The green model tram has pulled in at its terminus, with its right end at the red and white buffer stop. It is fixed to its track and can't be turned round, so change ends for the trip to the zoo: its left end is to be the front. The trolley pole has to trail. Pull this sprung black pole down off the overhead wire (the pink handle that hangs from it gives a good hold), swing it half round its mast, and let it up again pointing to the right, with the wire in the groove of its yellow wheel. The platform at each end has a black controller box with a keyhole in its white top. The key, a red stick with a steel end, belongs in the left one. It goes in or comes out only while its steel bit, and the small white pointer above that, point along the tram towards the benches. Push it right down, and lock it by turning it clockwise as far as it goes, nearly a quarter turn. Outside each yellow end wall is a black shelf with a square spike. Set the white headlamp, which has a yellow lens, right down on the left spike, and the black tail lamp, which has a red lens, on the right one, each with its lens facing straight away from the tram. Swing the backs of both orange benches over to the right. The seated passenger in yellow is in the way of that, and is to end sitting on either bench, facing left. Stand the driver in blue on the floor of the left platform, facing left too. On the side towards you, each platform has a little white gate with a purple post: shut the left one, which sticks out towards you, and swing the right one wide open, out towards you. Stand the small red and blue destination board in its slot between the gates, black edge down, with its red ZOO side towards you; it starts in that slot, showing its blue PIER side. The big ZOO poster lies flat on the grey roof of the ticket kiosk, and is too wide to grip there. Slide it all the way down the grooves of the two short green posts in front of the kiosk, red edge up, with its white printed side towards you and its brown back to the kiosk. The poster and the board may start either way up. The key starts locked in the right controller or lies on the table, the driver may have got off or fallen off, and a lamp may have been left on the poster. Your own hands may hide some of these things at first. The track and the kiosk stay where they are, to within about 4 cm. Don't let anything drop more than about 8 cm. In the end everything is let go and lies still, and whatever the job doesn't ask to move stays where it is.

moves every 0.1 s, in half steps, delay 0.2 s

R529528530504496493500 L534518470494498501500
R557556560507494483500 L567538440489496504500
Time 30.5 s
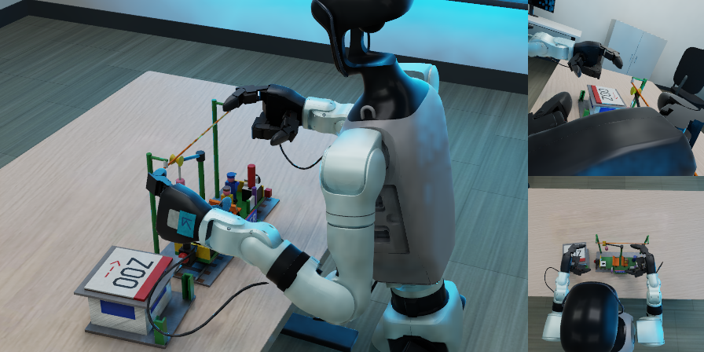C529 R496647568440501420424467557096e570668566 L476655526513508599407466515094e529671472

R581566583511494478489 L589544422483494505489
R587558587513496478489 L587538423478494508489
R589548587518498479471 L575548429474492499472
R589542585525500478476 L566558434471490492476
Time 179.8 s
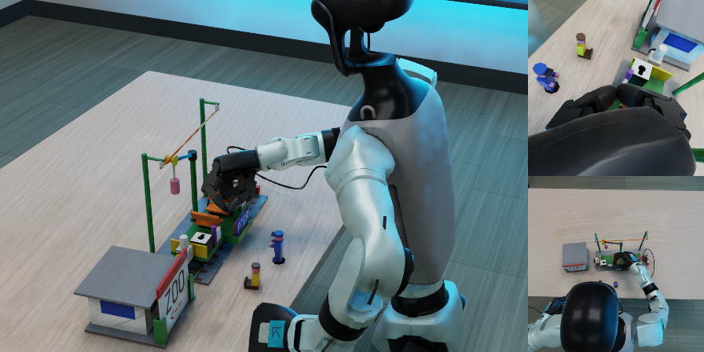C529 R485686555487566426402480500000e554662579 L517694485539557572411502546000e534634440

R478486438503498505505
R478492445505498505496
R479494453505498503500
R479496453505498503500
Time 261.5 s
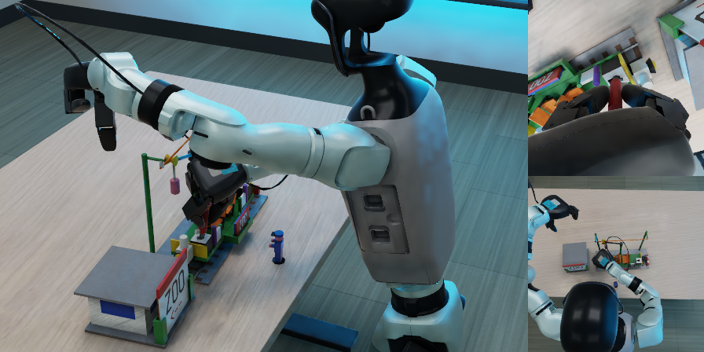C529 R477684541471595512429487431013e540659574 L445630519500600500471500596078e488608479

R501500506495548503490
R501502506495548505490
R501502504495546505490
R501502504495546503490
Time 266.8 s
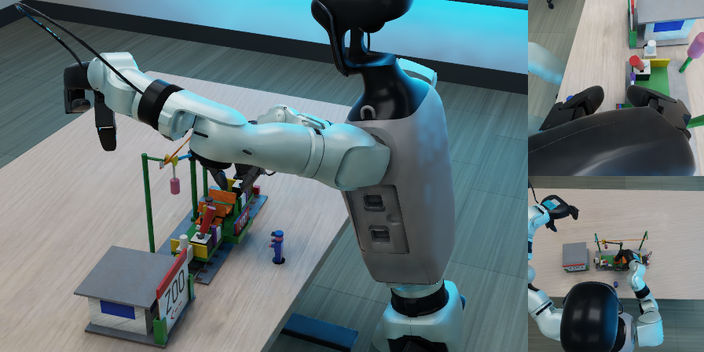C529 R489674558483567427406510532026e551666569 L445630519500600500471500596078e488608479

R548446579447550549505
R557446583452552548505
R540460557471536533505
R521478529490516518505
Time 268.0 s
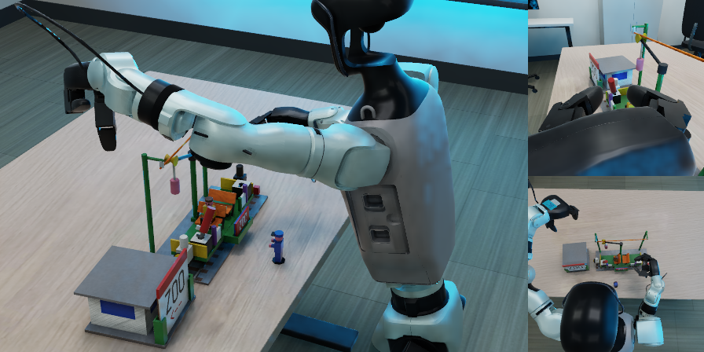C529 R499663576436516425424500565027e564670556 L445630519500600500471500596078e488608479

hold
L502504502500498498500e500502498
L502512509505498495500e498508498
L505524517510500492500e495518495
L506536524516498489500e493528493
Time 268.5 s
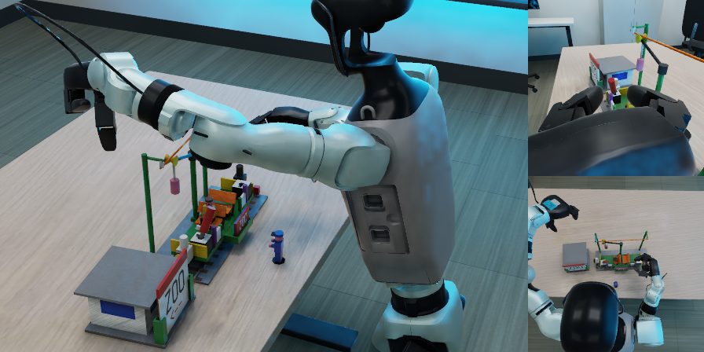C529 R500663576436516425424499564027e565670556 L446630520500600500471500596078e488609478

L508542532523496486500e492536488
L511546537527494485500e494542487
L511546537534490484500e495548483
L512542533538486485500e500552480
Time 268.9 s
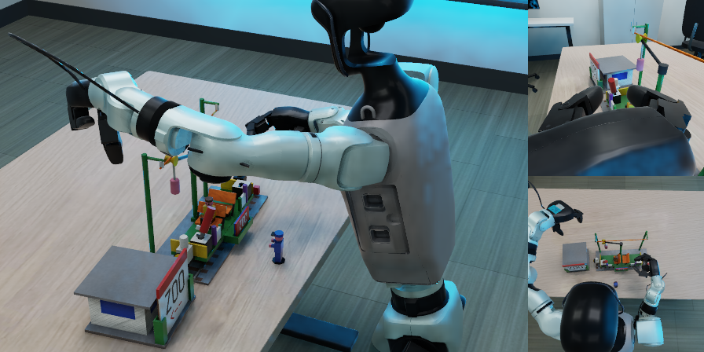C529 R500663576436516425424499564027e565670556 L447636523507599507470495595078e487613477

L511538529540482485500e503554474
L508530522539478487500e507554473
L506524513538474491500e512554470
L502518502538468493500e519552465
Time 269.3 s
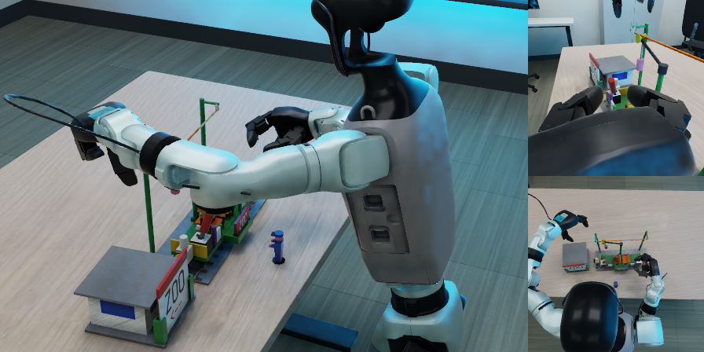C529 R500663576436516425424499564027e565670556 L449647528518594527460482590078e487623474

L498510489535464497500e524548462
L494502478531462500500e528542463
L490496469527460505500e530538463
L489492463523460509500e532532463
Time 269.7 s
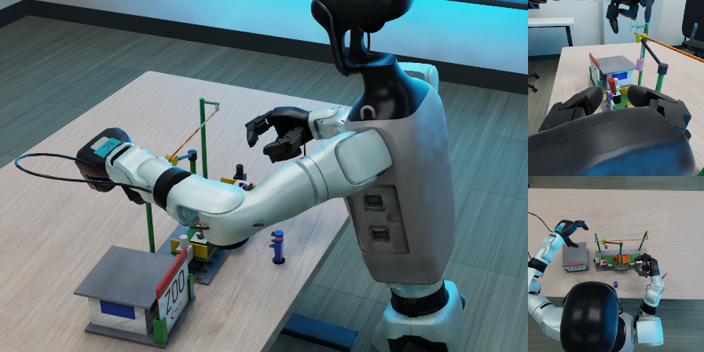C529 R500663576436516425424499564027e565670556 L451656529519583552440468573078e490634468

L488490457518462510500e531526465
L489486455514464511500e531518469
L491484455510468512500e528514473
L494484460506474511500e523510476
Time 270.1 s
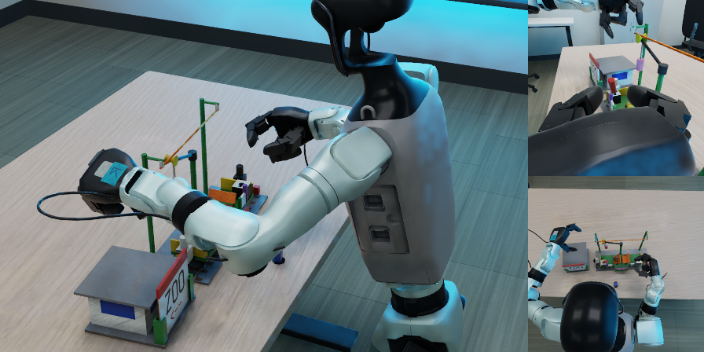C529 R500663576436516425424499564027e565670556 L450659523505576565424461552078e496640462

L496484469504480511500e518506481
L496486479500488510500e511500488
L498488489498494508500e505498493
L499492494499498506500
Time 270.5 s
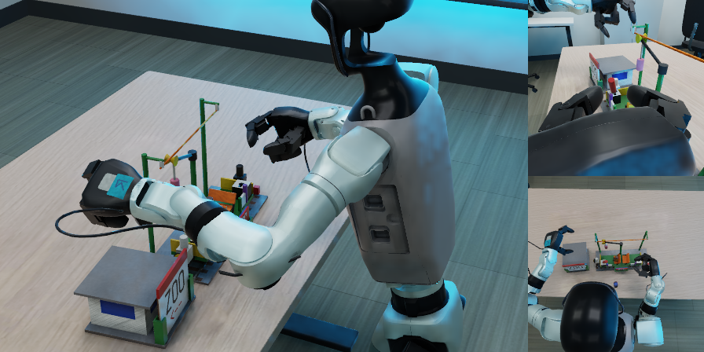C529 R500663576436516425424499564027e565670556 L449658517493573568419457539078e500642458

L499494496497500505500
L501496496
L500496498
L500496498
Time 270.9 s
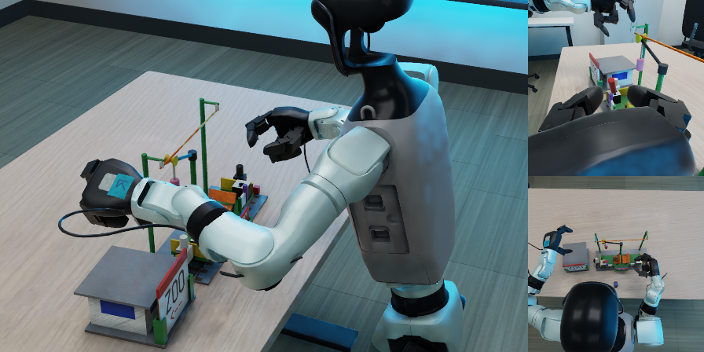C529 R500663576436516425424499564027e565670556 L448658517491573568418456537078e500642458

hold
hold
L502500502502498498500e500504502
L506508513509496496500e501514506
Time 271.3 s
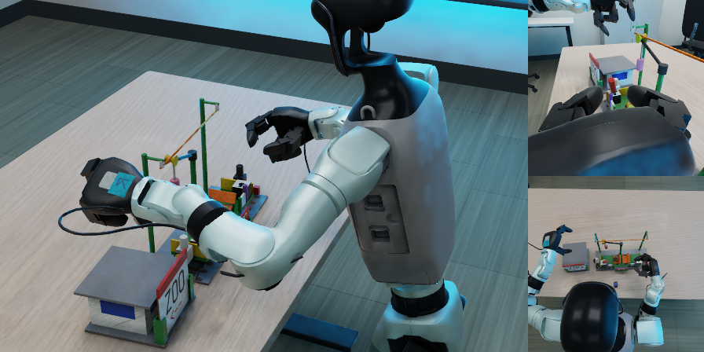C529 R500663576436516425424499564027e565670556 L448657516490574567419455538078e500642457

L511516527516492489500e501530516
L517526538524490480500e503546525
L523530547532486474500e507556534
L530532553535484468500e512562543
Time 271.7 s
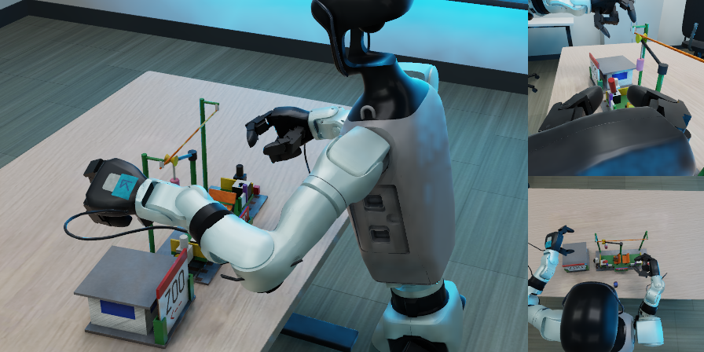C529 R500663576436516425424499564027e565670556 L449658518490571570418454535078e500644458

L537534558536482464500e517566550
L545534560534482460500e523564558
L549534559531482459500e529560561
L554532556527484456500e533554562
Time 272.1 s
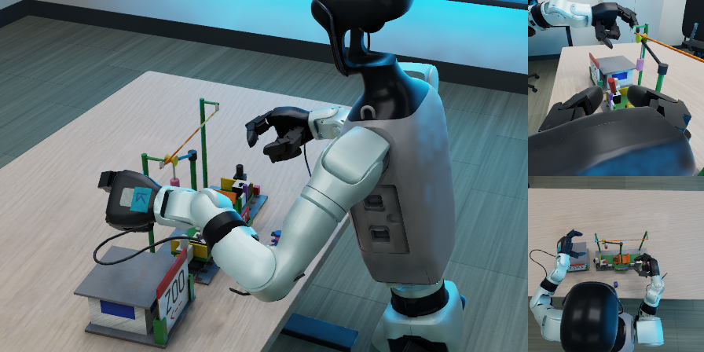C529 R500663576436516425424499564027e565670556 L455663529495554584407466516078e503656467

L557526552525488458500e535546560
L558522548520490461500e534536556
L553518541517494467500e531528549
L546514536511498474500e525518538
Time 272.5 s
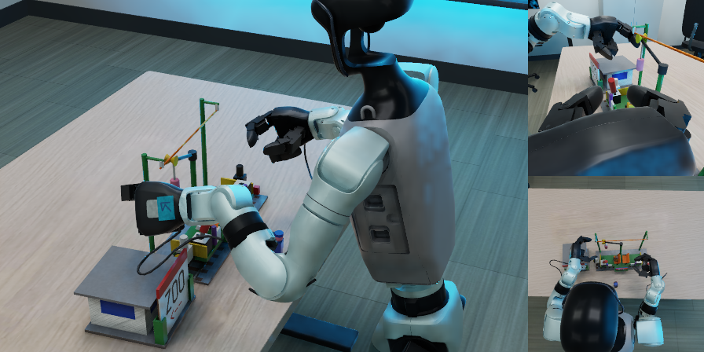C529 R500663576436516425424499564027e565670556 L463667538496540592401488501078e508666477

L536508525507502483500e517512526
L525504519504504491500e507506514
L520502514501506496500
L518502514501506496500
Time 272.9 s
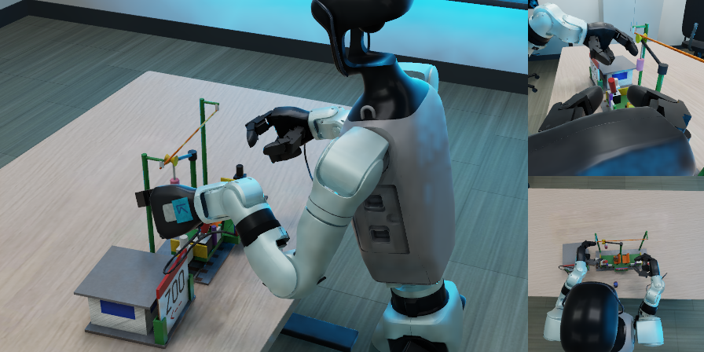C529 R500663576436516425424499564027e565670556 L467669542496534594400501496078e512669483

L517502516500508498500
L517502516500508498500
L517500516502508498500
L514500513502506498500
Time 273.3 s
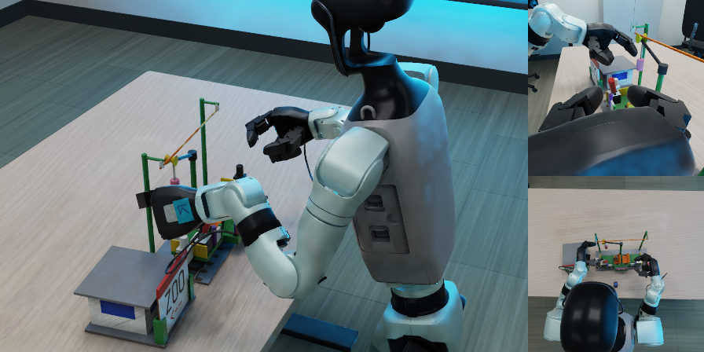C529 R500663576436516425424499564027e565670556 L468669542496535594400502495078e512669484

L509498508
L505500505
hold
hold
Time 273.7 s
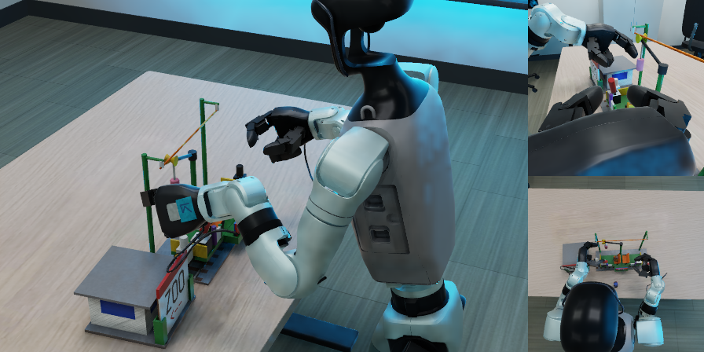C529 R500663576436516425424499564027e565670556 L469669544499534594400503498078e512669484

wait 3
Le482488480
Le463474460
Le451460449
L504504503
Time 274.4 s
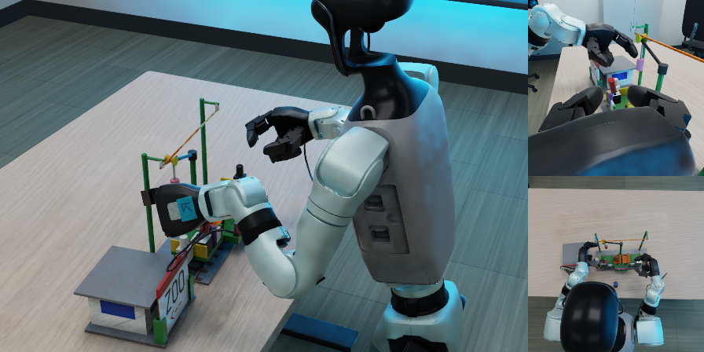C529 R500663576436516425424499564027e565670556 L469669544499534594400501498078e511668483

hold
L493500495
L488500487495494503500
L490500490498494502500
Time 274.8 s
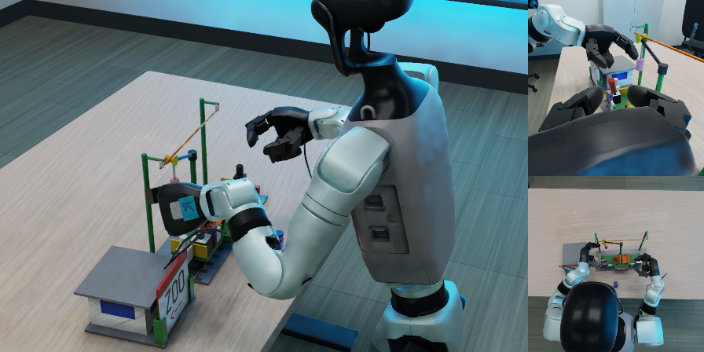C529 R500663576436516425424499564027e565670556 L471669545502532595400504501078e507665478

L495500497
L498500500
hold
hold
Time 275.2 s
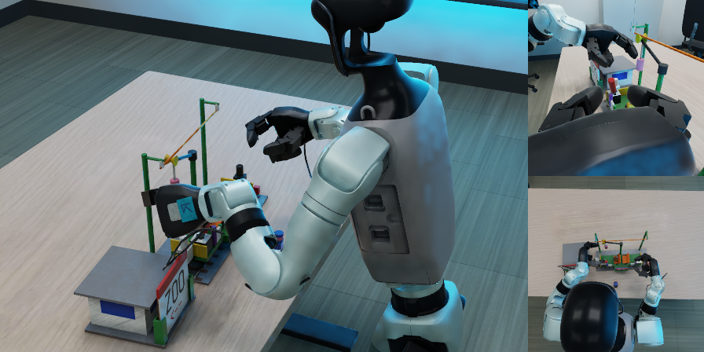C529 R500663576436516425424499564027e565670556 L470669544499534594400503498078e506664477

hold
L498498502500500502485
L497498504500500502485
L495500503498500502472
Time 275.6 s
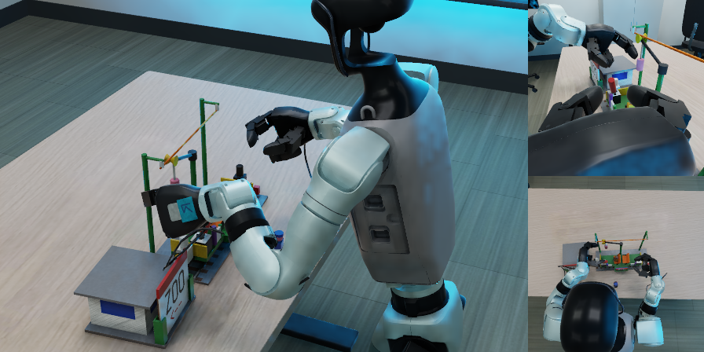C529 R500663576436516425424499564027e565670556 L470669544499534594400503498078e506664477

L495502503498500500478
L495502505498498500468
L496504507498496500477
L495504513498484500483
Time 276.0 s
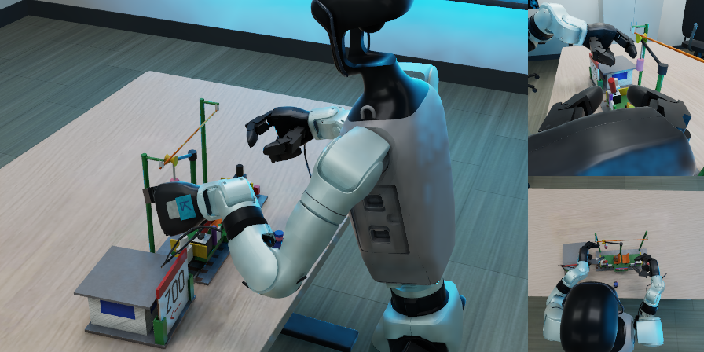C529 R500663576436516425424499564028e565670556 L469668545499534594400502498051e505664478

L493506515496474499492
L488506518496466499500
L483506515494462499500
L484508517494466499500
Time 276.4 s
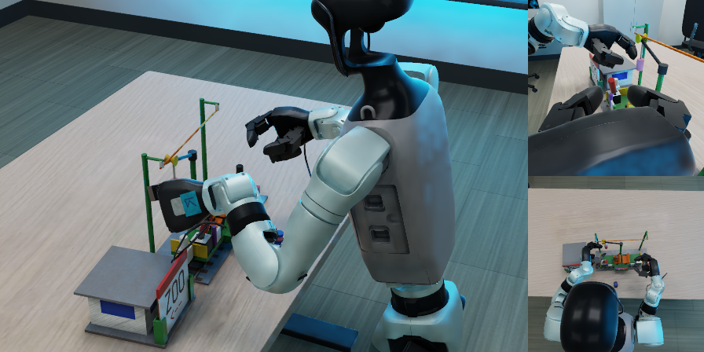C529 R500663576436516425424499564028e565670556 L469669548493533594400503492032e506665482

L485508515494472501500
L487508514494478501500
L491506515496484501500
L493504515496486499500
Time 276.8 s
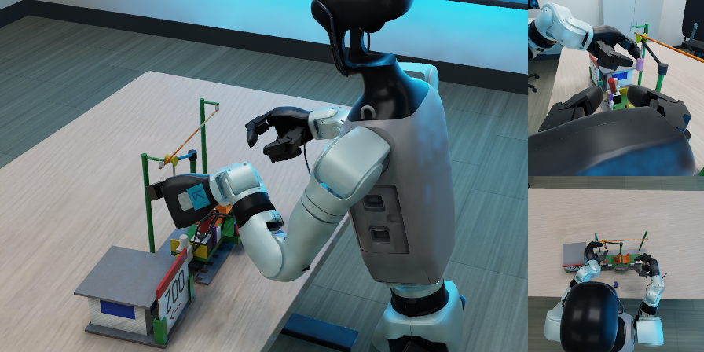C529 R500663576436516425424499564028e565670556 L466669551474536590405503470032e509667492

L493504515496486501500
L495502517498488500500
L496502509498492502500e517500528
L499502506e515502519
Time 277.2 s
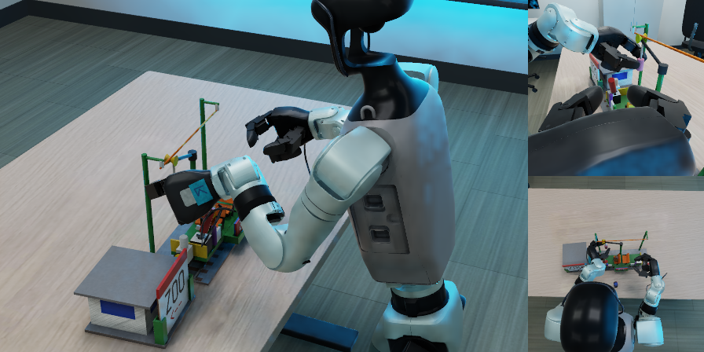C529 R500663576436516425424499564028e565670556 L464670554466537586408503462032e510666498

hold
hold
L504502501
L504502503
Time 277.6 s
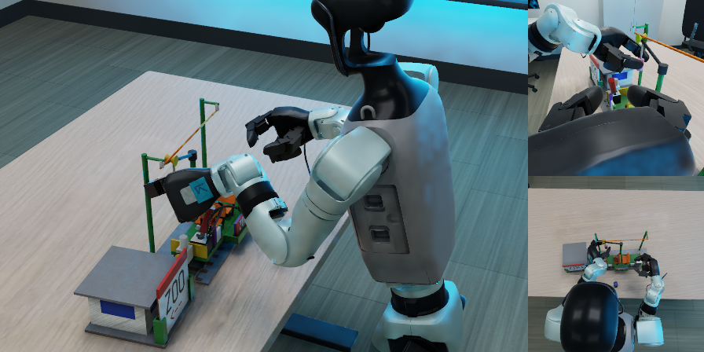C529 R500663576436516425424499564028e565670556 L463670555463537585409503459032e511667500

L504502503
L504502503
L504500503
hold
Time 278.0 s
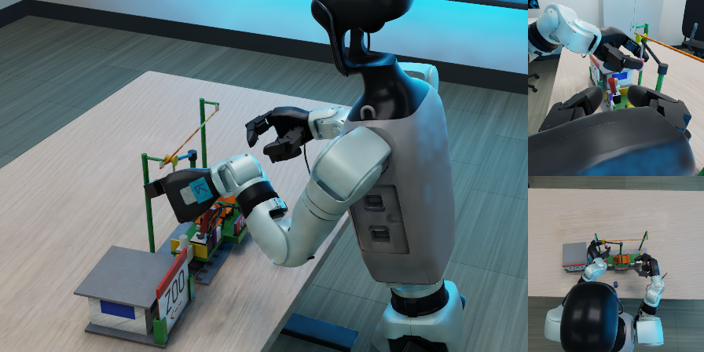C529 R500663576436516425424499564028e565670556 L463670555463538585409502459032e511667500

hold
hold
L500500500500500500470
L500500500500500500470
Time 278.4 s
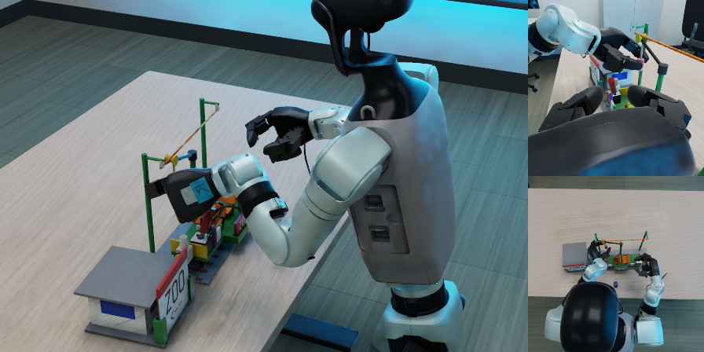C529 R500663576436516425424499564028e565670556 L463670555463538585409502460032e511667501

L500500500500500500480
L500498500502498500489
L500498500502498500489
L500500500500500500489
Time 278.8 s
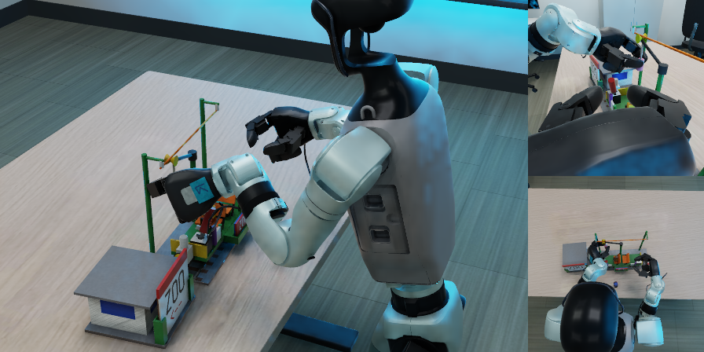C529 R500663576436516425424499564028e565670556 L464670555464538585408502460015e511667501

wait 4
L500504502
L501510504
L501516506498500500490
L501520504
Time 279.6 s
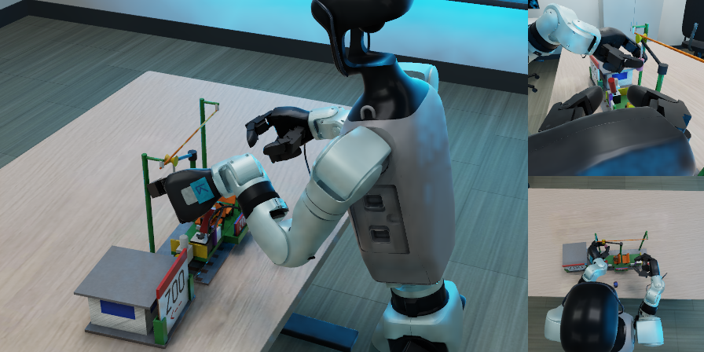C529 R500663576436516425424499564028e565670556 L464670555463538585409502459015e512667501

L512518502495512497490
L521512498496524497490
L527508495496536497490
L531504496498540498490
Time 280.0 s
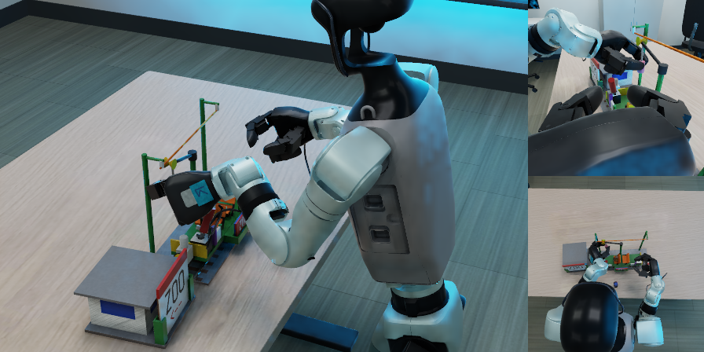C529 R500663576436516425424499564028e565670556 L463672556463537585409502460015e512667500

L533500496500544498490
L533496496502548498490
L533492498502550498490
L531490498500550498490
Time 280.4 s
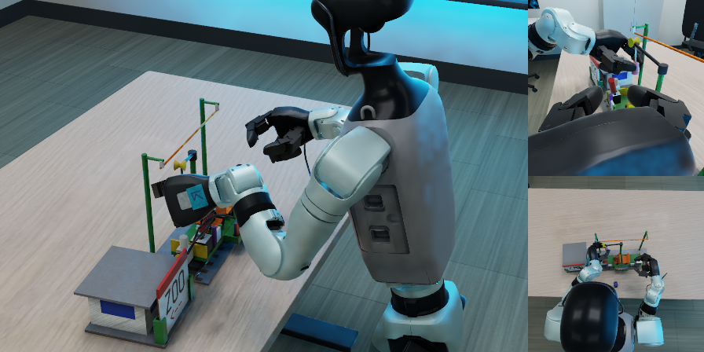C529 R500663576436516425424499564028e565670556 L468672554483538591402500481015e509667493

L533486500500550498490
L534484503500550498490
L537484507498548500490
L538482512496548499490
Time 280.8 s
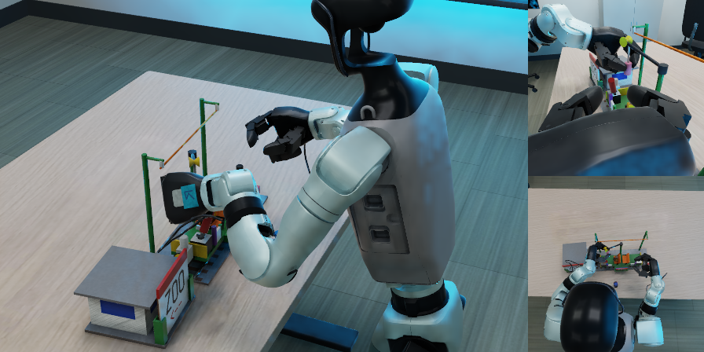C529 R500663576436516425424499564028e565670556 L475670554515539591401501516015e503663483

L541482518493546503490
L540480522493544505490
L526484515495528503490
L507490505498512502490
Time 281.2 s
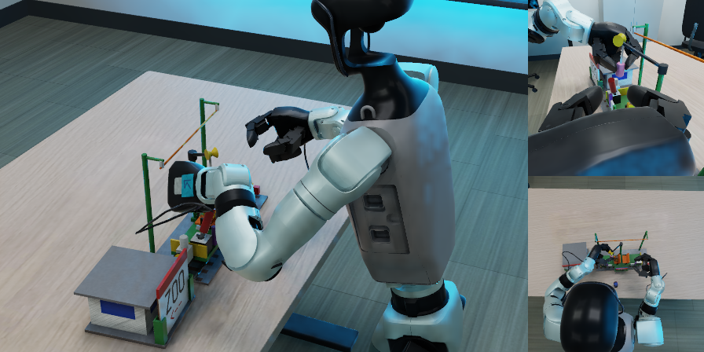C529 R500663576436516425424499564028e565670556 L481669555538542582409502541015e498658481

L496494499
L494496499
L495496497
L495496497
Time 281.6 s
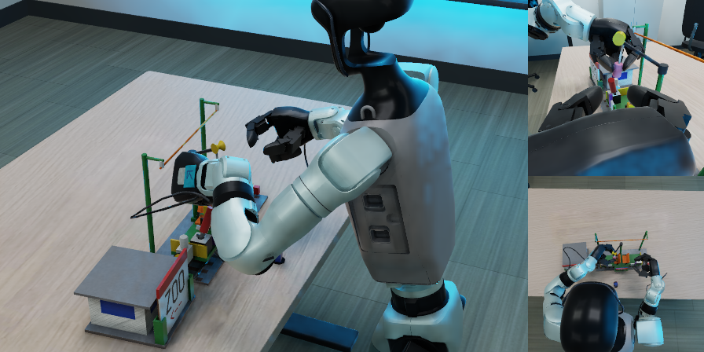C529 R500663576436516425424499564028e565670556 L485667557547545576414502552015e496656482

L493496496
L495496497
L494496499
L494496499
L494496499502498500524
L494496499502498500524
L494496499502498500519
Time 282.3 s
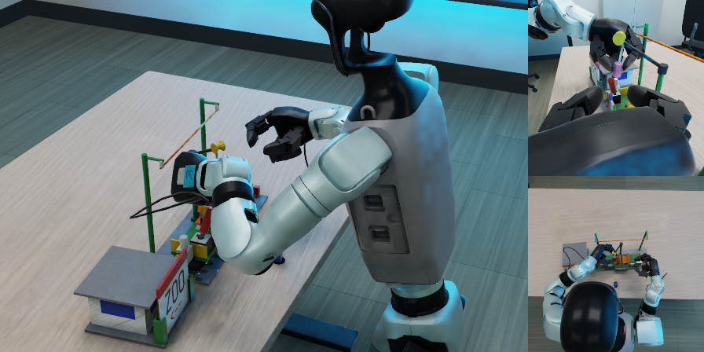C529 R500663576436516425424499564028e565670556 L485667557547545576415502552015e496656482

L492496498502496500513
L494498499502496500510
L496500499500498500508
L500500500500500500507
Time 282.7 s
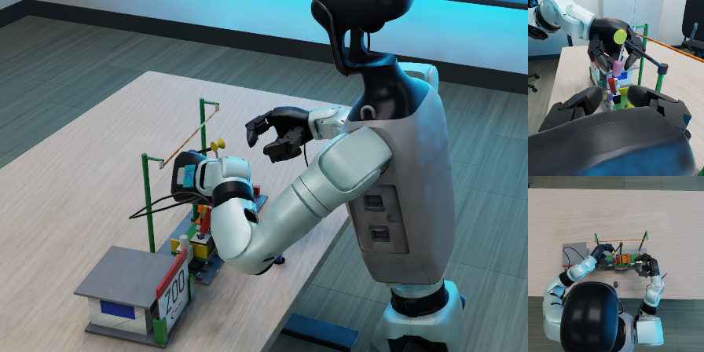C529 R500663576436516425424499564028e565670556 L485667557548544576415502553026e496656482

L500500500500500500506
L500500500500500500505
L500500500500500500505
L500500500500500500505
L500500500500500500505
L500500500500500500505
L500500500500500500505
L493504482500500500505
L485508462500500500505
L498512440509500506505
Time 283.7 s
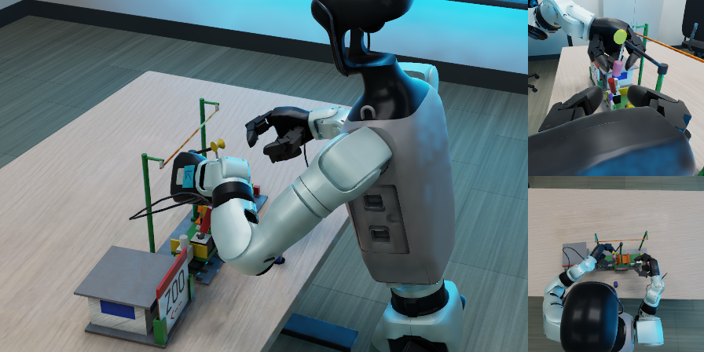C529 R500663576436516425424499564028e565670556 L484667557547544577414502552029e496656482

L516510432522502513505
L521502447524502515505
L527492454525504519505
L534494452523504519505
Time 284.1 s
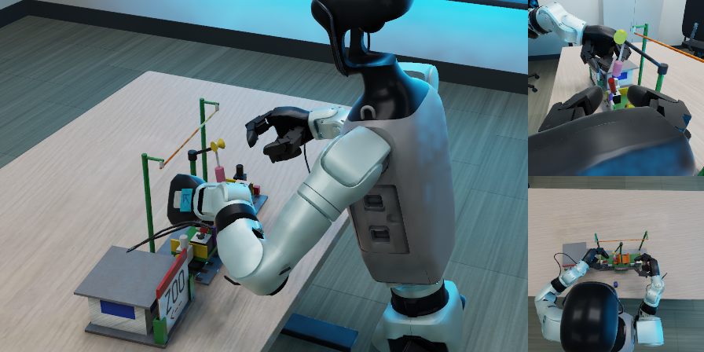C529 R500663576436516425424499564028e565670556 L484671546546543578413501550029e500656471

L535502448517502518505
L533496460515502515505
L527500465512502511505
L528506463509500508505
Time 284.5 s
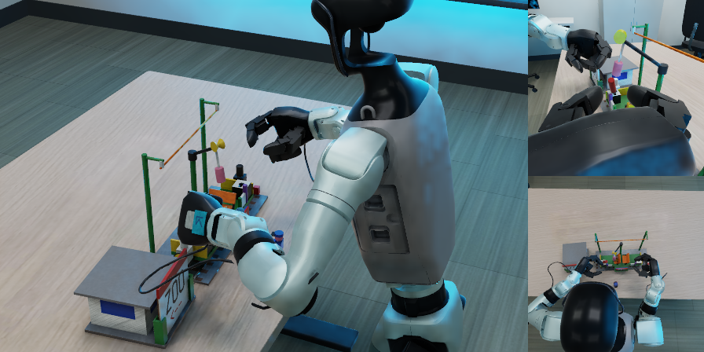C529 R500663576436516425424499564028e565670556 L489673536543537582414488550029e509656460

L526512462505500505505
L524516460501498504505
L525518458500498502505
L526524452498498502505
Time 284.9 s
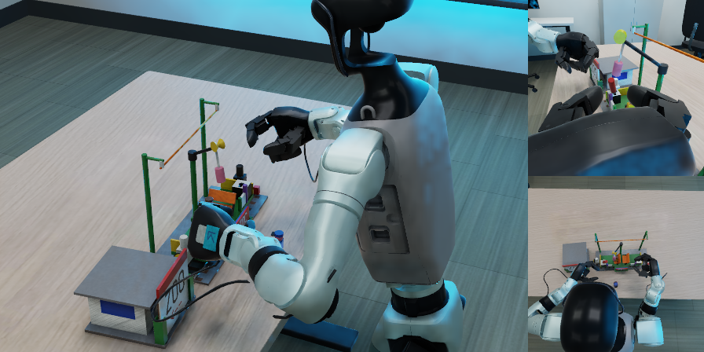C529 R500663576436516425424499564028e565670556 L494675529540535584415481549029e515653453

L529530445496496501505
L533534437494496501505
L527528448494498499505
L529526447492498498505
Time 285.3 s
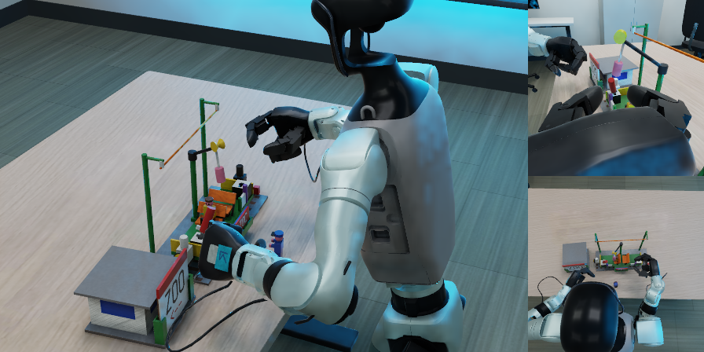C529 R500663576436516425424499564028e565670556 L498679520538537585414482547029e521649448

L533530439488498498505
L538536430485496495505
L529526449488498498505
L531524447489498496505
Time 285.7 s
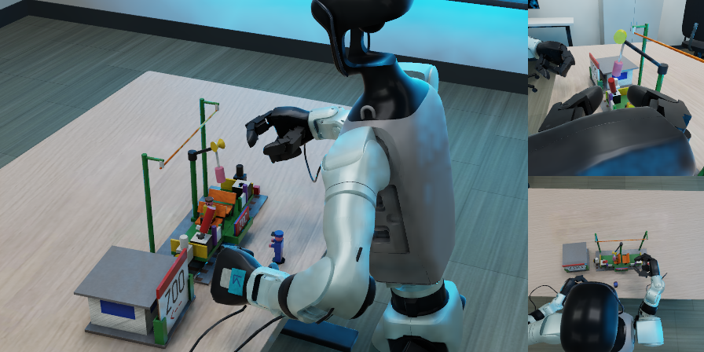C529 R500663576436516425424499564028e565670556 L503684510537542583413485546029e525644444

L537526438485500495505
L543530429481498492505
L533524445485498495505
L530520453487498493505
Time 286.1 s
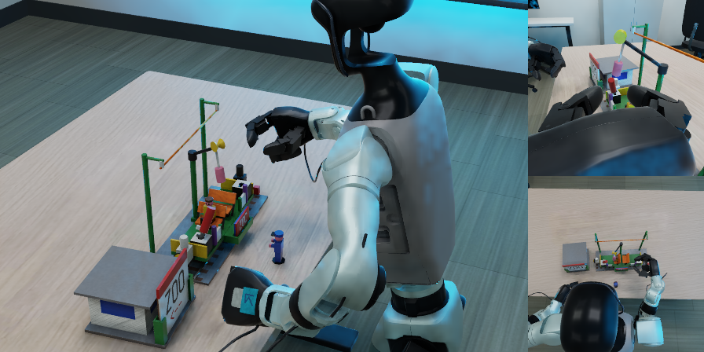C529 R500663576436516425424499564028e565670556 L508688501536547580412489546029e527639442

L529518455487500493500
L531518455485500493500
L528516461487500493500
L525514468489500494500
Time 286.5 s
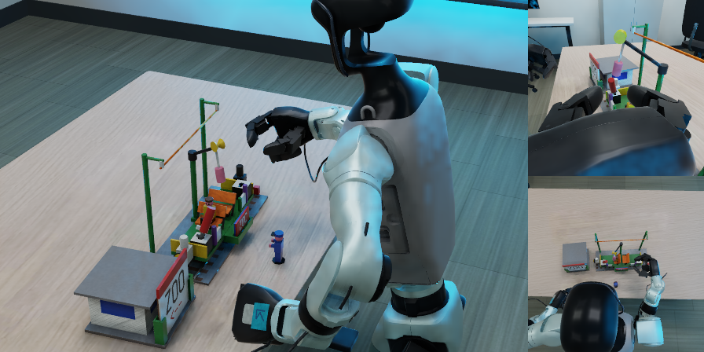C529 R500663576436516425424499564028e565670556 L511690494536552577412493546029e528636441

L522512472491500492500
L522510474491500492500
L522510474491498492500
L521512476491498492500
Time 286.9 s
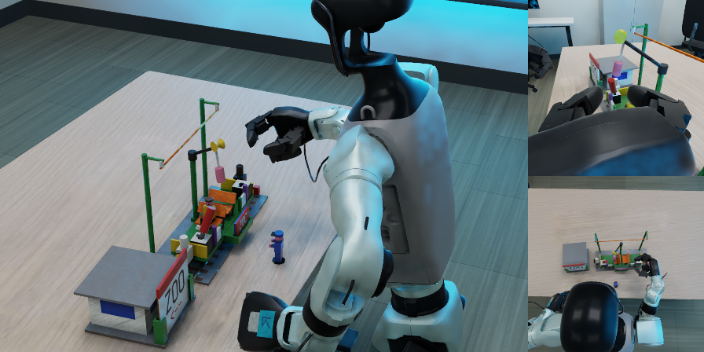C529 R500663576436516425424499564028e565670556 L513691490537555575412496547029e529634441

L521512476493500495500
L520510480493500495500
L520508484493500493500
L517508487495498493500
